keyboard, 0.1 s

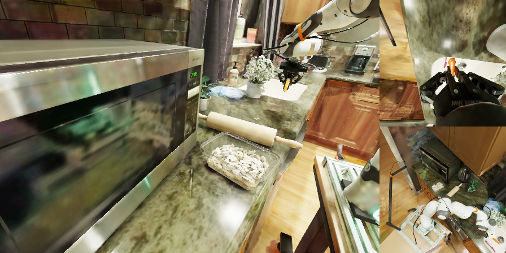R 611 270 1111, 12 97 20, -87 0 50, 19. Camera 567, 3 46 89, 100 -7 0

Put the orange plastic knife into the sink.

> d3 f15 w11 x19
